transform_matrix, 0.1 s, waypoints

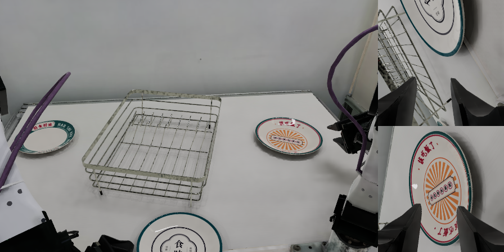R 325 -428 101, 89 -15 -43, -45 -33 -83, 33. L -4 143 83, 48 -65 -59, -31 51 -81, 32. Camera -398 68 620, 83 -9 -54, -11 -99 1
right matrix: 0.022 -0.455 0.890 0.325 -0.931 -0.334 -0.147 -0.428 0.364 -0.826 -0.431 0.101; gripper: 0.033
left matrix: -0.821 -0.308 0.481 -0.004 -0.570 0.505 -0.648 0.143 -0.043 -0.806 -0.590 0.083; gripper: 0.032

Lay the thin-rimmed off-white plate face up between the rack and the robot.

right matrix: 0.026 -0.457 0.889 0.325 -0.930 -0.336 -0.145 -0.428 0.365 -0.823 -0.434 0.101
left matrix: -0.821 -0.321 0.472 -0.011 -0.571 0.459 -0.680 0.138 0.002 -0.828 -0.560 0.101; gripper: 0.033
